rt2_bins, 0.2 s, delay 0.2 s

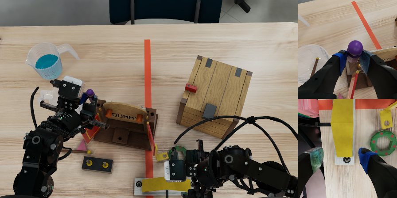R 145 -85 76, -1 41 -91, 100 0 -1, 49. L 331 141 171, 78 -31 -55, -35 -94 4, 19. Camera 1 2 865, 43 0 -90, 0 -100 0

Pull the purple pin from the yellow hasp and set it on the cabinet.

0 128 128 128 128 128 128 116 128 128 128 128 128 128 255
